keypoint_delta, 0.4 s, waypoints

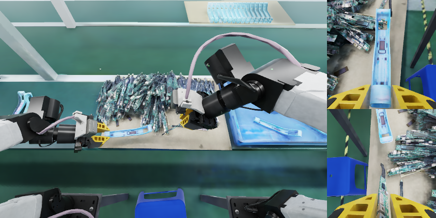R 59 390 180, -62 78 -1, -1 1 100, 12. L -198 466 163, 84 52 17, 16 6 -99, 20. Camera 559, 0 87 49, 100 1 0

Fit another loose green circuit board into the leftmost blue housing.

R500498498498501508498500496 L509491498501495512503499487
